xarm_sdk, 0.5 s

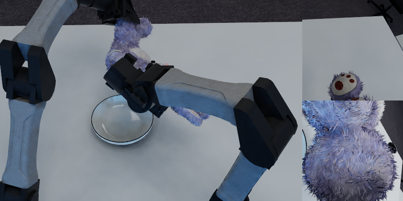R 271 -116 163, 77 -25 -58, 37 -57 74, 48. L 486 0 237, 44 -69 -57, -41 -72 56, 43. Camera -416 -58 913, 67 0 -74, 0 -100 0
right.set_servo_cartesian([270.9, -116.2, 163.5, 128.2, -20.3, 56.7])
right.set_gripper_position(554)
left.set_servo_cartesian([486.2, -0.3, 237.3, 135.4, -37.2, 1.1])
left.set_gripper_position(491)

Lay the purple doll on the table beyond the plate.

right.set_servo_cartesian([241.2, -94.7, 228.2, 140.7, -29.8, 48.9])
right.set_gripper_position(850)
left.set_gripper_position(0)
